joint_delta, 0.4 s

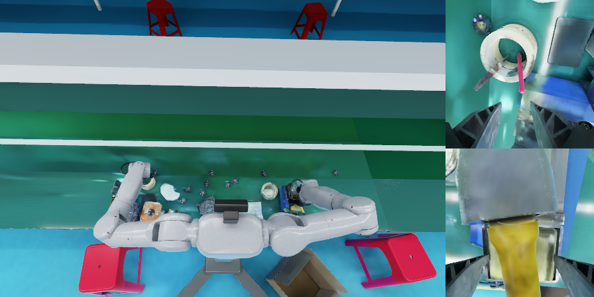R joints 42 -14 -96 -104 107 36 -12, 221 -419 113, -5 0 -100, 8 -100 0, 62. L joints -91 20 108 -92 35 21 -68, 352 520 168, 16 34 -93, -97 -10 -20, 30. Camera -119 41 1436, 48 -2 -88, 0 -100 2

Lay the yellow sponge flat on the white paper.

R482503514505498499499501 L500500500500500500500501
